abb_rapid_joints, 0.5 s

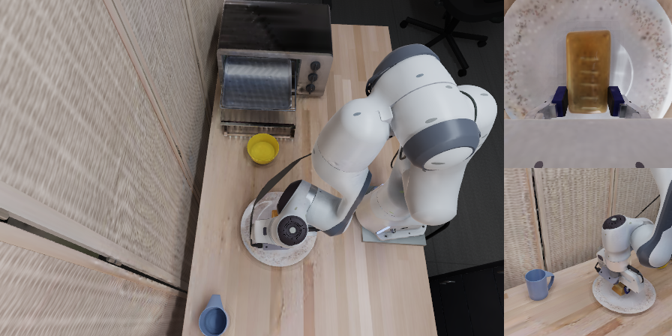R joints 0 13 13 -157 -55 160 15, 335 89 47, 3 -23 -97, -100 -9 -1, 47. Camera 408 351 1084, 3 -42 -91, -100 -6 0
MoveAbsJ [-0.5,12.8,12.7,-157.0,-55.0,159.8,15.0], vmax, fine, tool0;
g_MoveTo 47.2;

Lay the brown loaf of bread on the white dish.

MoveAbsJ [1.1,17.9,10.0,-154.8,-61.2,163.0,20.4], vmax, fine, tool0;
g_MoveTo 31.6;
